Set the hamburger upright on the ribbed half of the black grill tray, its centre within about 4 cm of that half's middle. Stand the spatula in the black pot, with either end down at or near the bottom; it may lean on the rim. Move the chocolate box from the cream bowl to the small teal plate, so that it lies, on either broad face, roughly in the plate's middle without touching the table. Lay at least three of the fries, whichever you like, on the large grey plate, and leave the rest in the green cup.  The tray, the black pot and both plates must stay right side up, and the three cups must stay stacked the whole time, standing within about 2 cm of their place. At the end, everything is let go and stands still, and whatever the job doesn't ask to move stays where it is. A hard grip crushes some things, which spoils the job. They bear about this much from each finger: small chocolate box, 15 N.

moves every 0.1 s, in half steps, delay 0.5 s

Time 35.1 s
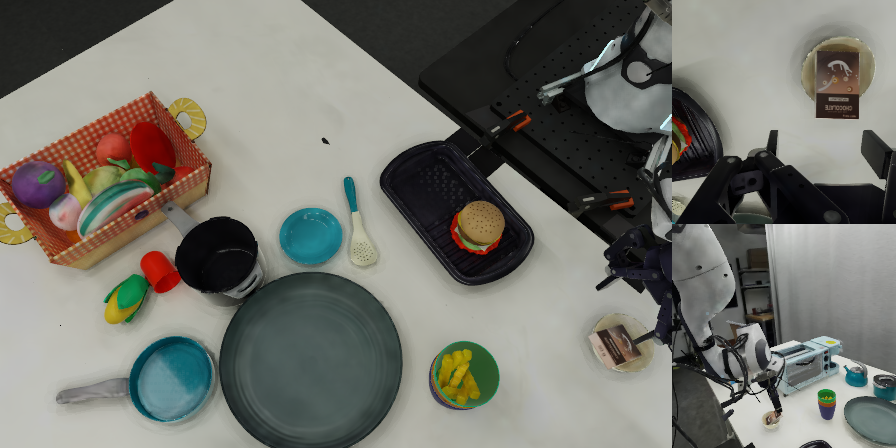C564 R589667298482598491537498407072e618520379

R513510483
R510510486
R505510491
R504510493
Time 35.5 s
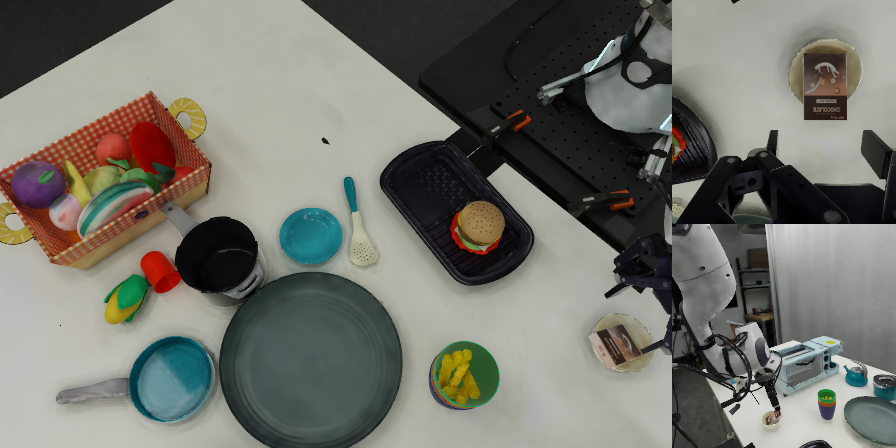C564 R591667295482598492535498406072e618521378

R504510493
R504508493
R502506494
R499504496
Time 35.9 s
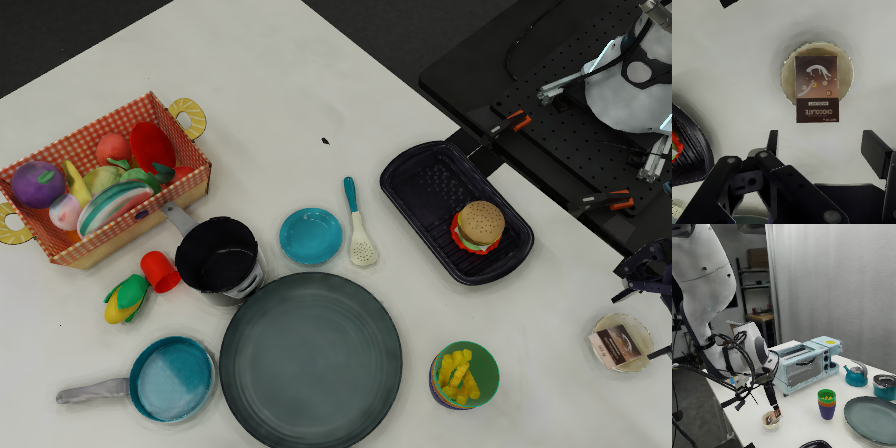C564 R592667294481598492533498406072e617521377

hold
hold
hold
hold
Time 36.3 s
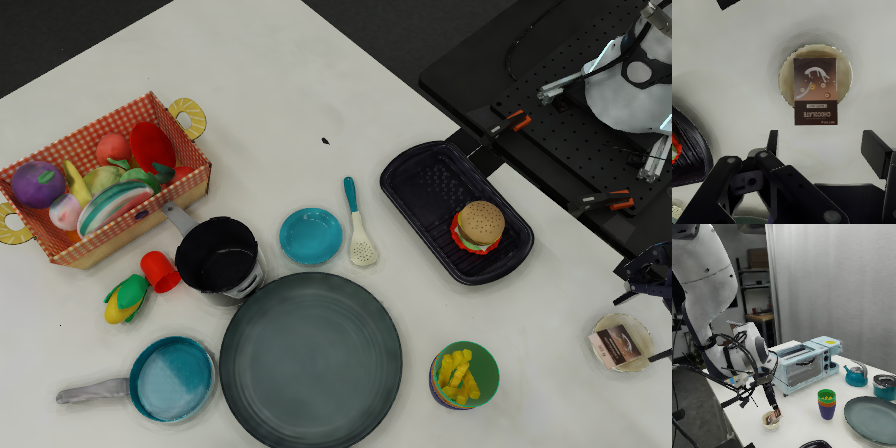C564 R593668293481598493533500406072e616521376

hold
hold
hold
hold
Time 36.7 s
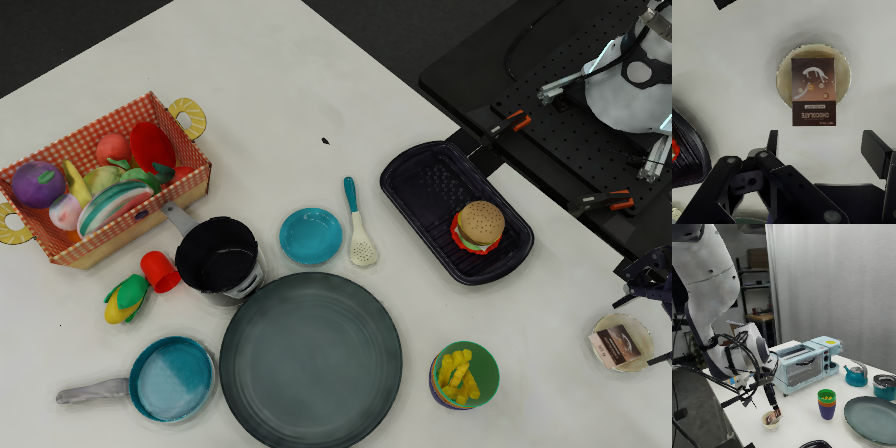C564 R593669293481598494533500406072e615522375

hold
R500510500
R501522498
R499538496500498500500
R502550492
R501554488
R502552484498500493500
R504540485498500493500
R504536485498500493500
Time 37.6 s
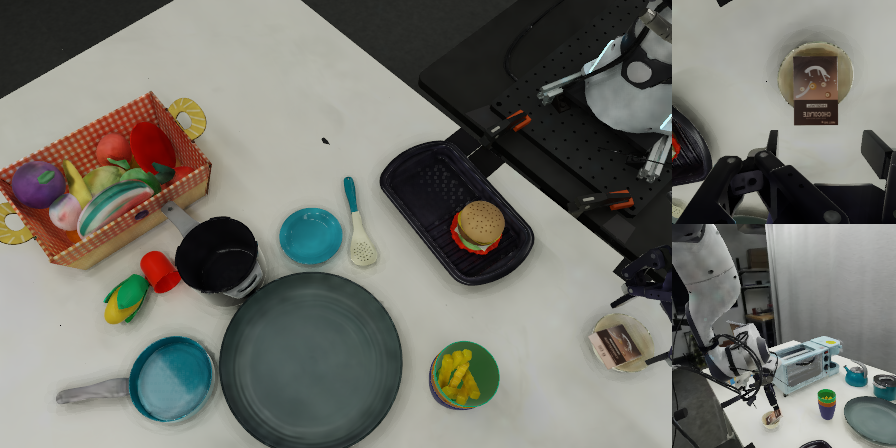C564 R592670294479598494534501406072e614522374

R506530485
R506528485
R506524487
R506524487
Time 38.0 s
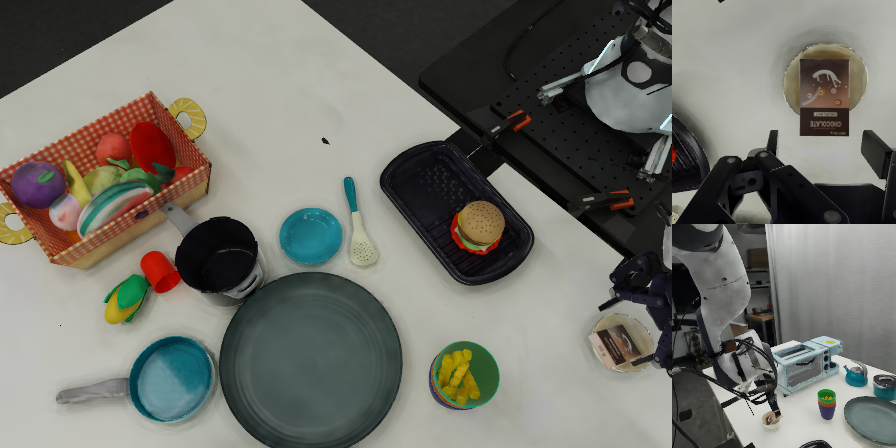C564 R591676294479598495534502406072e610524369

R506526487
R506524487
R508520488
R509514488
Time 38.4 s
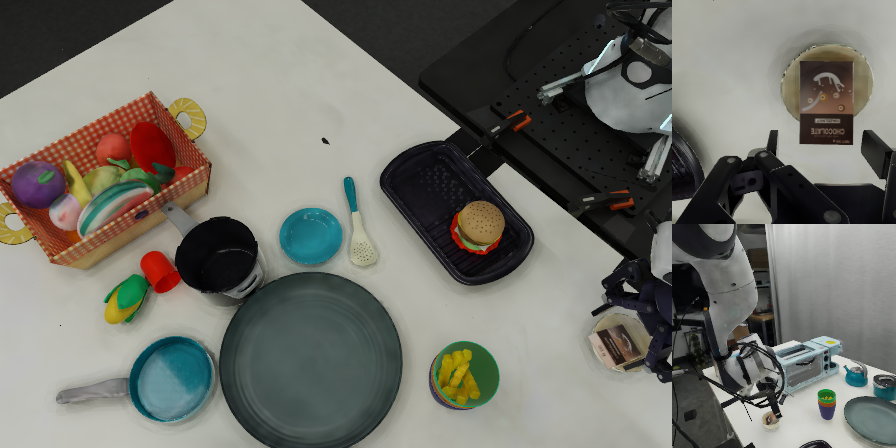C564 R591679293479598495534503406072e607526366

R509510490
R509508490
R509506490
R508506492
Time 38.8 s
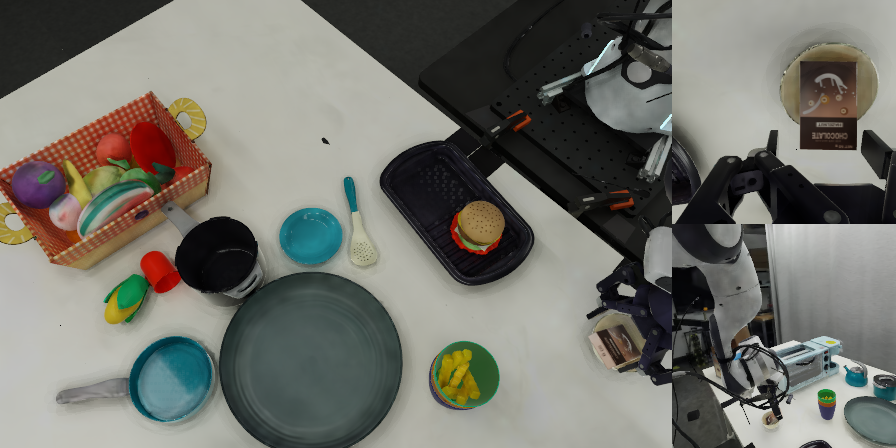C564 R590682293479598495534503406072e606528364

R505504495
R502502499
hold
hold
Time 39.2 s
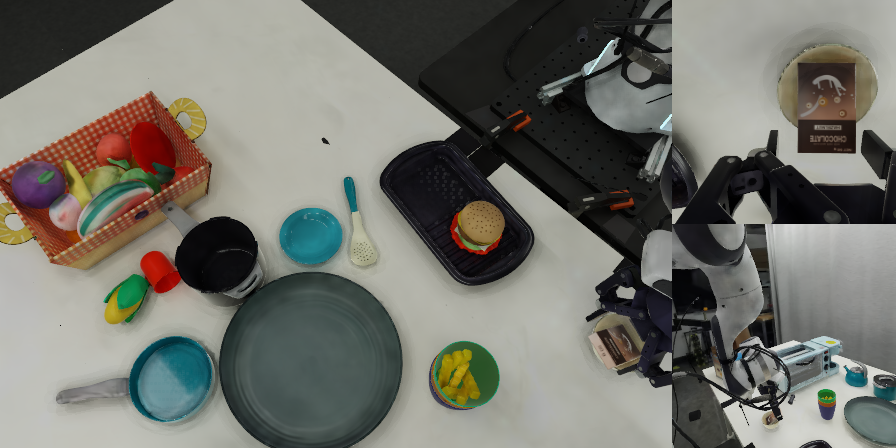C564 R590683292480598494534501406072e605528363

hold
hold
R500498500499500502472
R500498500499500502472
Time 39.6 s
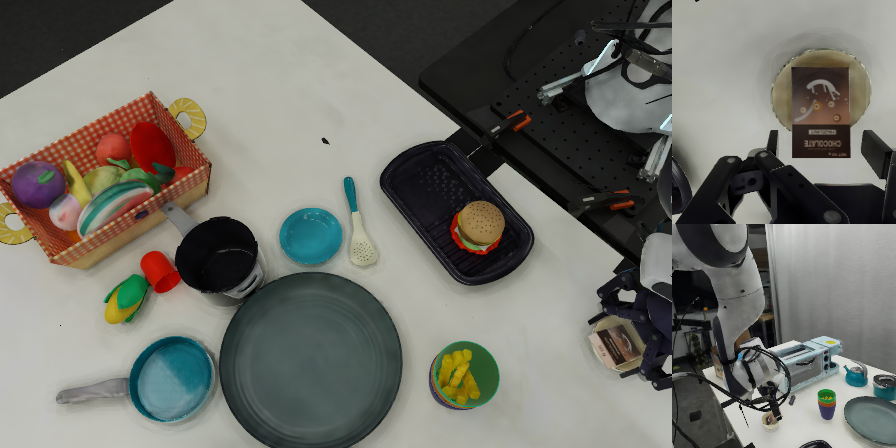C564 R591683292481598494534500406072e604529362

R500498500500500500475
R500498500500500500485
R500498500500500500495
R499500502
hold
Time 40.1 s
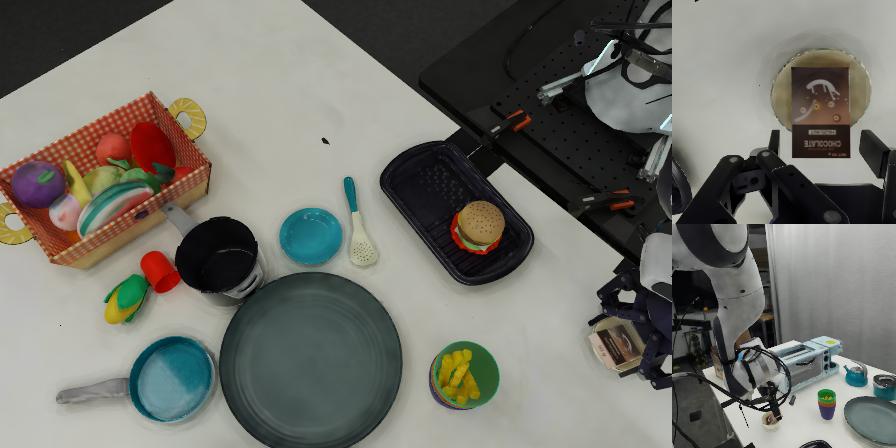C564 R591683292481598493534500406059e604529362

hold
hold
hold
hold
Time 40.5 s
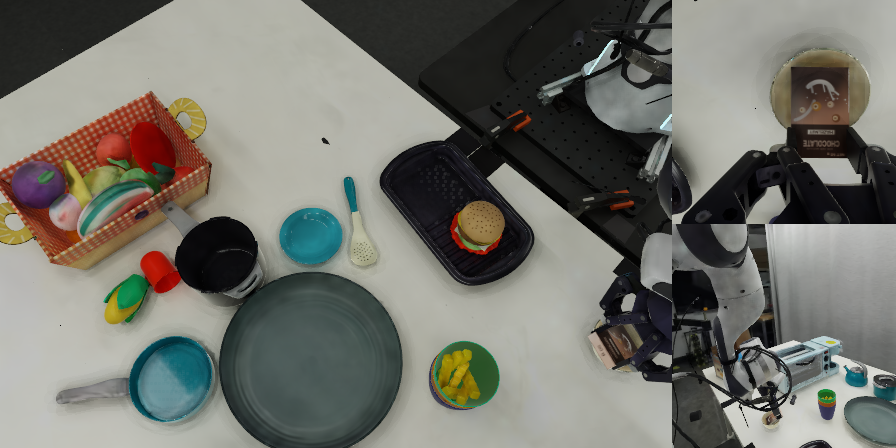C564 R591683291481598493534500406044e605528363

hold
R500490500
R500482500
R497458503
R495438505
R491426512
R483424524
R481438532
R484454535505500503500
R489472532506500502500
R494486529506500502500
R497492526
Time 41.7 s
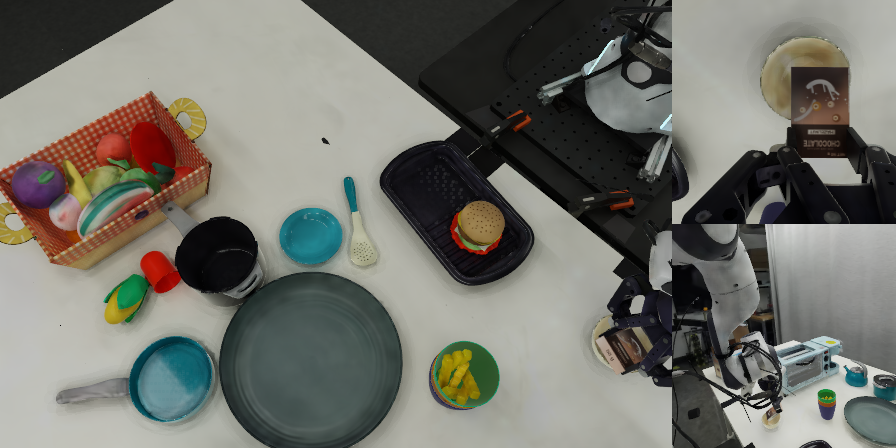C564 R590675289482598491534498406044e608526367

R498496522
R499496520
R497496520
R498496516
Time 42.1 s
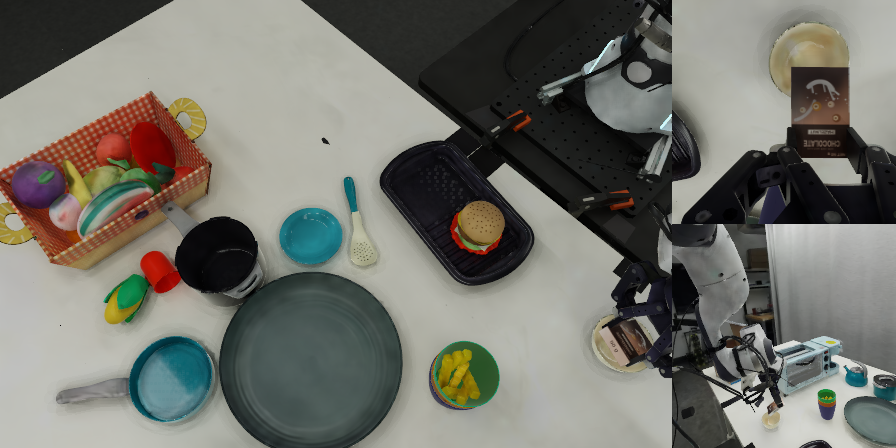C564 R589670290481598491534498406044e612523372

R497496512
R498496506
hold
hold
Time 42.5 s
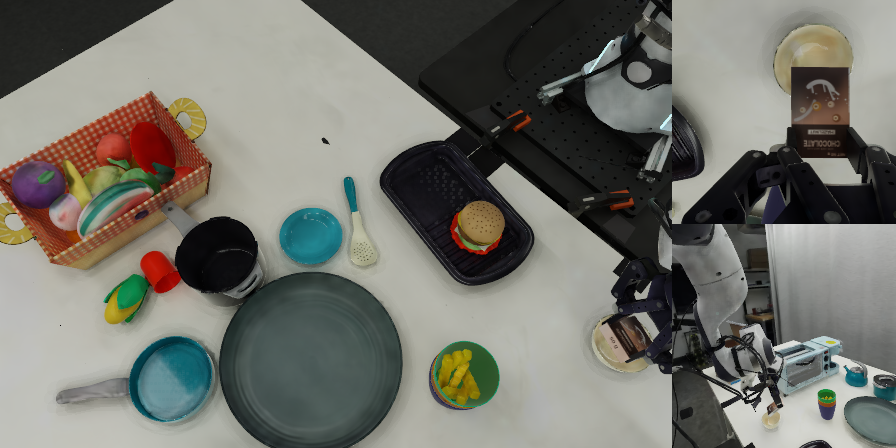C564 R589670291481598492534499406044e613523373

hold
hold
hold
hold
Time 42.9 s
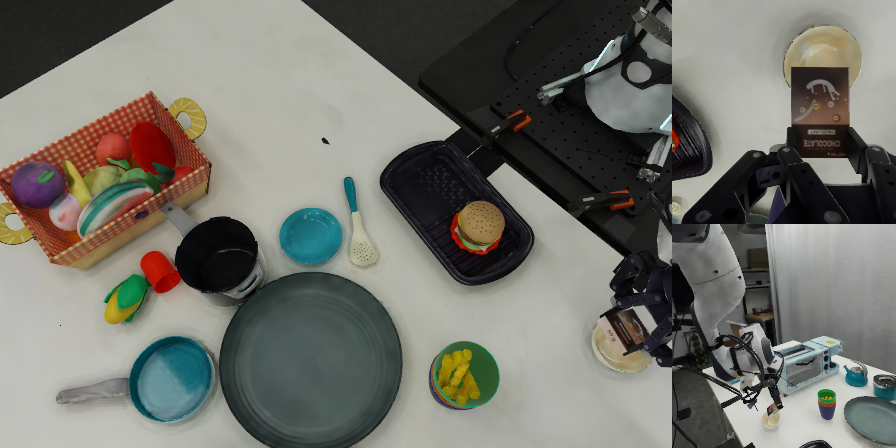C564 R588669293481598493534500406044e614522374

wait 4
R489496503502494499500
R477490508502488499500
R454480519507476498500
R432470529509466498500
R417466538511460497500
R412466543511456497500
R411470544513454497500
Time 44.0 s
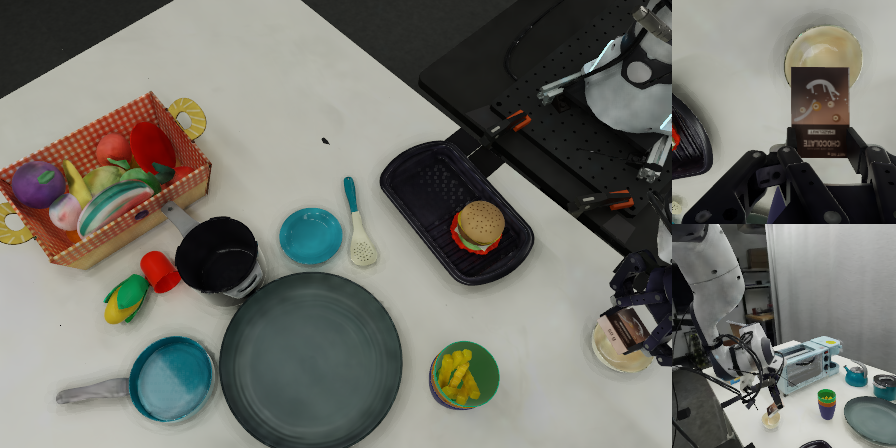C564 R588669293482598494536501407044e614522375

R412474543513452497500
R412480541513452497500
R410484536513452497500
R408490533513452497500
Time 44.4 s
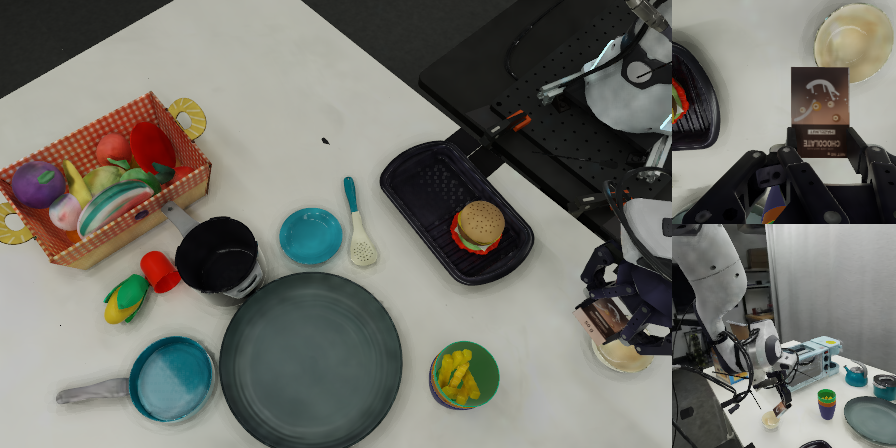C564 R577665297485599496553504415044e614521378

R406494533514452495500
R405498530514452495500
R403502528514454493500
R403506528514454493500
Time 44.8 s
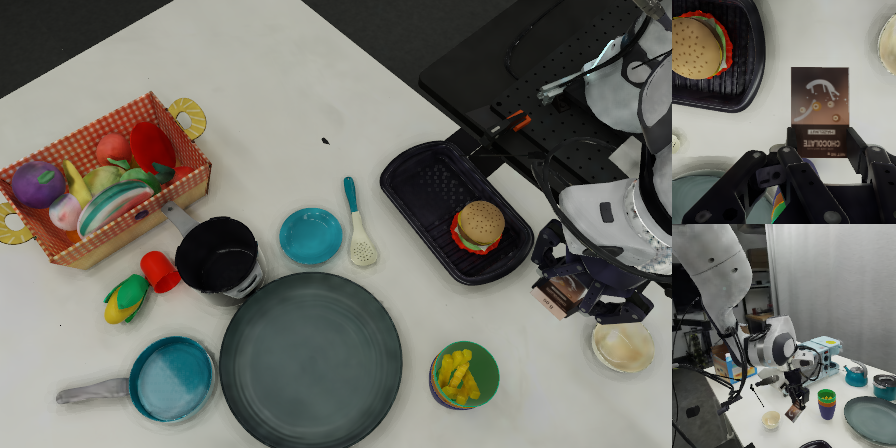C564 R564663304488599499572508431044e614521381

R402508525514454493500
R402510525514452493500
R400510527516452494500
R397510528516452494500
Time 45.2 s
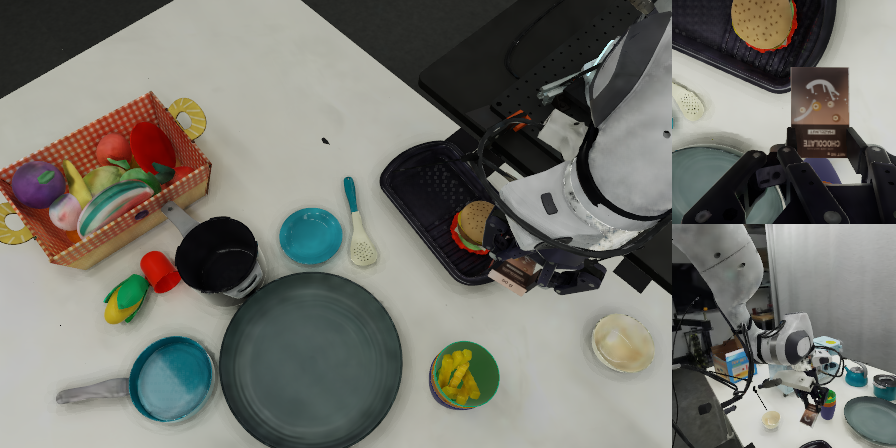C564 R551661311489599503586511451044e611521381

R393510529516452494500
R390510530518452496500
R388512532517450498500
R387518534517450498500
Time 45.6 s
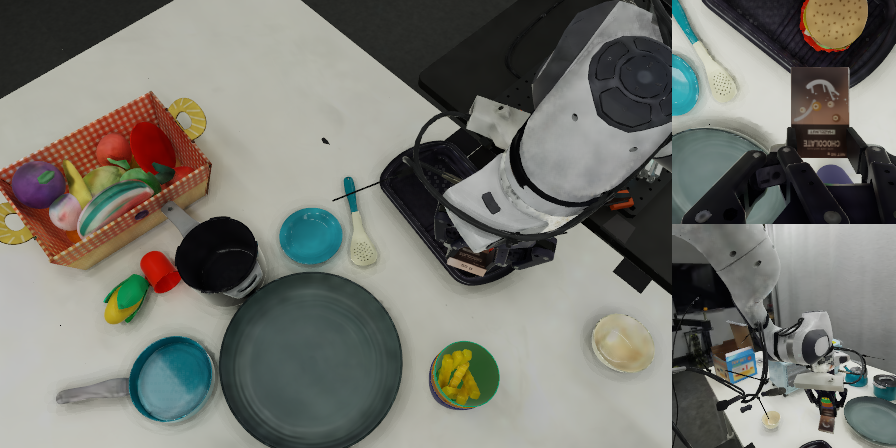C564 R539661316491599507596511474044e606522380

R389522536517450498500
R389532536517452498500
R389538534519452499500
R396548532517456498500
